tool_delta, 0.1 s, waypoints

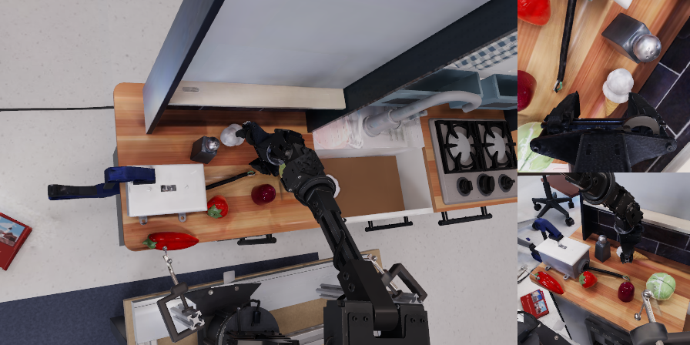R 277 629 185, -5 94 32, -58 -29 76, 52. Camera 800, 41 89 20, 91 -42 0

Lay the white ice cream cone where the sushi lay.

R501514512494499512501
